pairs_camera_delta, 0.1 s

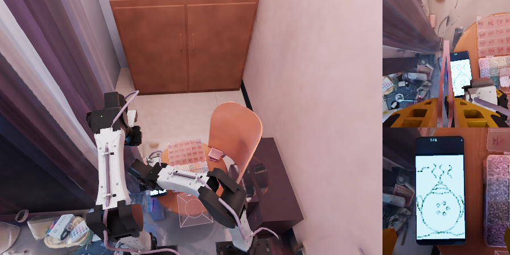R -145 232 864, -8 23 97, 98 -17 12, 94. L -219 50 731, -2 29 96, 100 -6 4, 12. Camera 894, -2 -65 -76

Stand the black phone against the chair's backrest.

R: position x=-5 y=+9 z=+6 rotation rx=+0.0 ry=+0.0 rz=+0.1 | L: position x=+1 y=-6 z=-15 rotation rx=+2.6 ry=+0.9 rz=+0.7 grip=-4
